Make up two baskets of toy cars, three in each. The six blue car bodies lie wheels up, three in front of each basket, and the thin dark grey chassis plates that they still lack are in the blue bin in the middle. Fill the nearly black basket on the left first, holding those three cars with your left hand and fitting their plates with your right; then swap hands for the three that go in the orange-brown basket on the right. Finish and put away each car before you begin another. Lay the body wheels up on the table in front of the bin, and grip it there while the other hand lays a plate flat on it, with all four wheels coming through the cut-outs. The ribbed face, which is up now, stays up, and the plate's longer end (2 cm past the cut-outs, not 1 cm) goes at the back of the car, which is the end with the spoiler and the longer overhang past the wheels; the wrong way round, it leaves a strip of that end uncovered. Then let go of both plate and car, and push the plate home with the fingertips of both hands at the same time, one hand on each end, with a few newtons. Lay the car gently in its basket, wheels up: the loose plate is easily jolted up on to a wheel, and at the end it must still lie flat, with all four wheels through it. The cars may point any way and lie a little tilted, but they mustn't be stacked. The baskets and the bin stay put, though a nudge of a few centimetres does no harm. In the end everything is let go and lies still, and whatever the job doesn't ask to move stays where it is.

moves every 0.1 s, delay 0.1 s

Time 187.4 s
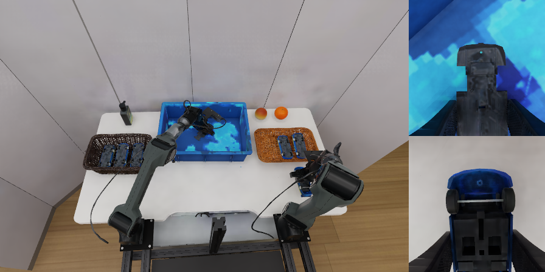C556 R606735348497600507600502508050 L501752425521595523575499434043

R423486496496474498490
R423489497496475497490
R422491498496475497490
R422492499497476497490
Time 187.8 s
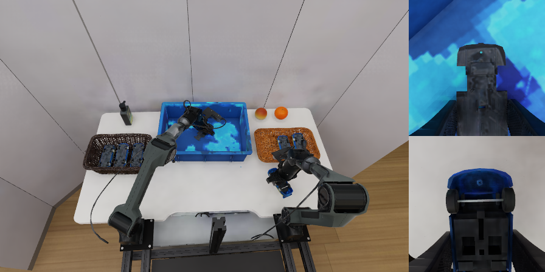C556 R578732345498600499591502542050 L501752425521595523575499434043

R421492502498476497490
R420493503498477497490
R419495503499478497490
R418497502499479497490
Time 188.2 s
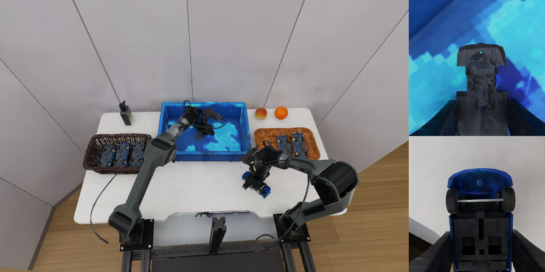C556 R551732343502600494573502568050 L501752425521595523575499434043

R418500502499480497490
R418502502499481497490
R422505502500483497490
R426506502500484498490
